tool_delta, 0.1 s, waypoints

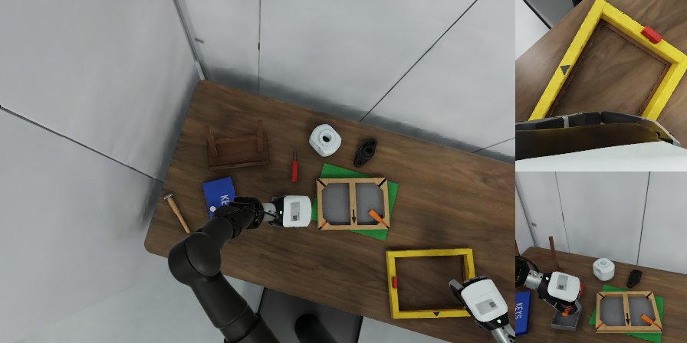R 555 1119 -173, -22 97 -4, -53 -9 85, 0, tips -51 143 166, -48 160 162, -38 120 98, -57 127 97, -78 130 93. L 93 1144 39, -13 98 -14, 97 10 -22, 14, tips 59 135 170, 56 170 162, 42 123 105, 60 125 99, 80 126 100. Camera 1218, 0 99 15, 100 0 0

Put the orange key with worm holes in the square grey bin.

R486489490500501507500t500500500i500500500 L497492505500498497486t500499500i500500500m500500500
